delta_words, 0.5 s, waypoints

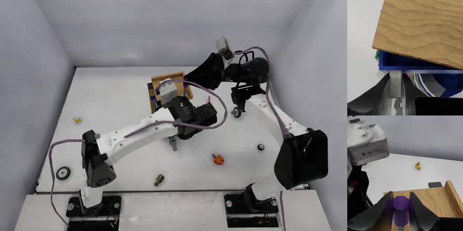R 50 468 427, -99 -12 -9, -7 -10 99, 15. L -23 604 384, -38 48 79, 89 -5 46, 10. Camera 852, 1 85 53, 100 -1 0

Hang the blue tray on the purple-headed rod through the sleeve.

R away 5 tipnear 3 close 15 L close 10
